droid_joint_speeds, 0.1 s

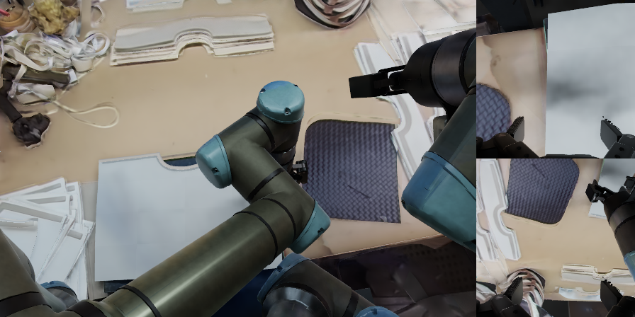R joints 45 -128 110 -95 -70 -42, 370 -290 428, 49 0 -87, -2 100 -1, 88. L joints 30 -76 111 -121 -99 -49, 331 -138 78, -18 1 -98, 16 99 -1, 87. Camera 114 -23 899, 35 -6 -94, -18 -98 0

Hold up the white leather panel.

[0.00, 0.00, 0.00, 0.00, 0.00, 0.00, 0.00, -0.02, -0.03, 0.02, -0.03, 0.03, -0.04, 0.00]
